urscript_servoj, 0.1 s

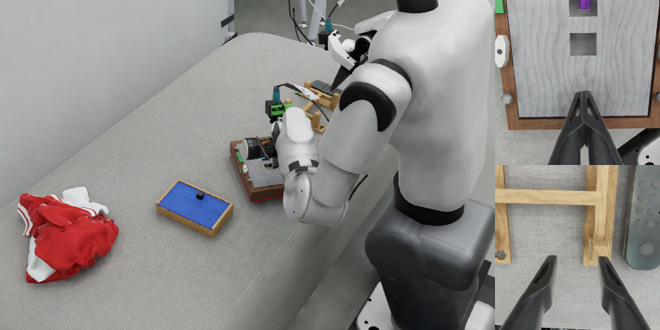R joints -7 -69 30 -11 73 -23 36, 236 -293 64, 42 1 -91, -2 -100 -2, 25. L joints -22 16 -50 -12 -17 9 71, 223 21 56, 35 -27 -90, -68 -73 -5, 0. Camera -232 934 895, 38 -67 -64, -87 -50 1
servoj([-0.1193, -1.1960, 0.5323, -0.1990, 1.2735, -0.4018, 0.6292]) # right
rq_move(100) # right
servoj([-0.3887, 0.2862, -0.8671, -0.2062, -0.2906, 0.1649, 1.2458]) # left
rq_move(255) # left

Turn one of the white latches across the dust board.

servoj([-0.1149, -1.1962, 0.5262, -0.1922, 1.2797, -0.4015, 0.6255]) # right
rq_move(94) # right
